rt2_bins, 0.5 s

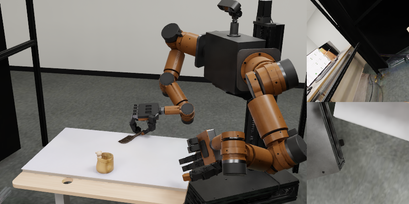R 397 -170 6, 6 -2 -100, -54 84 -4, 26, tips -95 -80 142, -90 -106 145, -62 -118 143, -37 -90 43, -19 -109 35. L 440 519 156, 94 2 -35, 2 -100 -1, 151, tips -94 46 167, -183 207 115, -160 232 111, -37 91 42, -19 109 34. Camera 980 1681 905, -32 -88 -34, -94 34 0

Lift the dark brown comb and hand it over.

0 127 128 128 129 128 128 252 126 126 126 127 129 124 133 138 119 128 128 128 128 128 128 128 128 128 128 128 128 0 128 128 128 128 128 128 128 128 128 128 128 128 128 128 128
